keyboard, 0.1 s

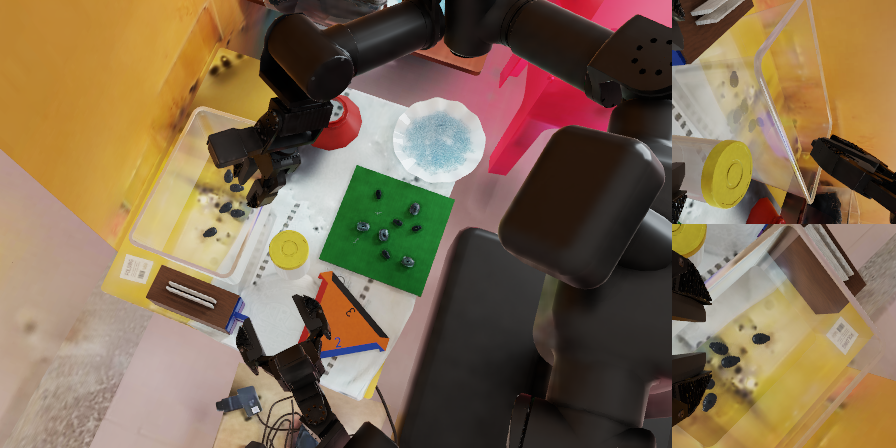R -159 1135 434, -43 89 -14, -43 -6 90, 25. L -119 1196 238, -40 33 85, 90 -5 44, 82. Camera 1317, 0 95 31, 100 0 0

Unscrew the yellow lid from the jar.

R> d5 f1 s5 i1 q3 l1 L> d3 f8 w7 i1 e3 j1
